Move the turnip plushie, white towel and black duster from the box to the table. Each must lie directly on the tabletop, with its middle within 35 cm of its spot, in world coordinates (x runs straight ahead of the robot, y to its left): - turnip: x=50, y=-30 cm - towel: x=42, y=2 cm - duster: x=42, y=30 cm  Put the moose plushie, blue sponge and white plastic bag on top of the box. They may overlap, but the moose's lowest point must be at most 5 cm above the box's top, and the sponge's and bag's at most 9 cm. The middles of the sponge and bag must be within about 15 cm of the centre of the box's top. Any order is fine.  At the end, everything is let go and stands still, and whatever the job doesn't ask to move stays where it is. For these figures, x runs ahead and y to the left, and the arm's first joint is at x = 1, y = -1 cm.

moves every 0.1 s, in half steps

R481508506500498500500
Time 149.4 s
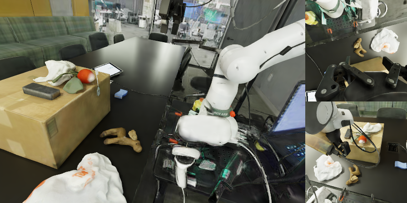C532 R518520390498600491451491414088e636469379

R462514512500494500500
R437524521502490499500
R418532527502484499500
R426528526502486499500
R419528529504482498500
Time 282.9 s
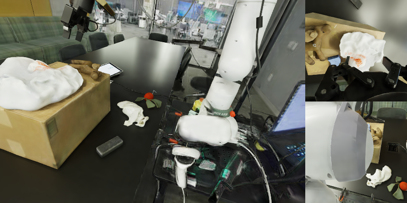C532 R427540402474593474498473404088e562456401

R496500500
R496500500
R496500500
R496500500
R496500500
R496500500
R496502500
done
